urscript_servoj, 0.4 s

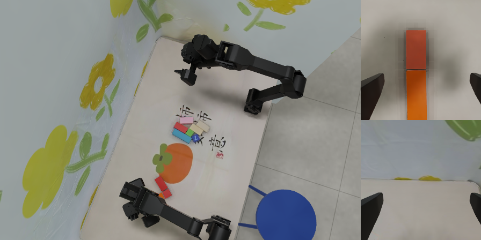R joints 1 70 74 -43 0 0, 355 -278 293, 77 1 -63, 1 -100 -1, 86. L joints -5 95 67 -49 -15 -47, 342 294 90, 23 23 -94, 69 -72 -1, 86. Camera 204 155 1316, 7 -20 -98, -95 -31 -1
servoj([0.0094, 1.2193, 1.2917, -0.7573, -0.0043, -0.0004]) # right
rq_move(0) # right
servoj([-0.0848, 1.6645, 1.1665, -0.8518, -0.2595, -0.8242]) # left
rq_move(0) # left

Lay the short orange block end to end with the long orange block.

servoj([-0.2822, 1.4997, 1.2837, -1.1996, -0.2912, -1.0274]) # left
